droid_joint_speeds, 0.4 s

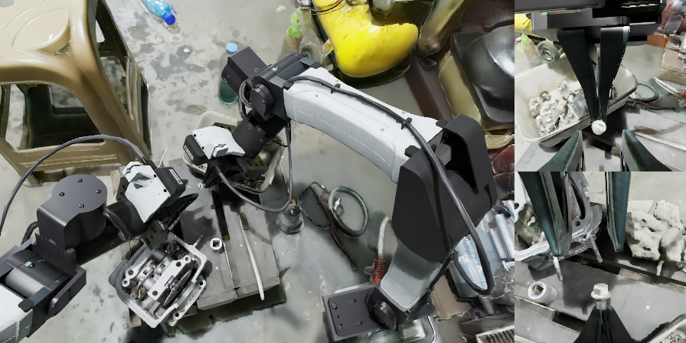R joints 28 112 86 -63 -48 -81, 267 -30 122, -33 67 -67, 92 37 -10, 4. L joints -41 74 33 15 21 10, 245 15 152, 39 -82 -41, -90 -43 1, 26. Camera 57 -2 716, 33 -18 -93, -21 -97 11

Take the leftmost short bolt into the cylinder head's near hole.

[0.00, 0.01, 0.00, 0.00, 0.00, 0.02, 1.00, -0.03, 0.17, 0.01, 0.10, -0.02, -0.02, 0.73]
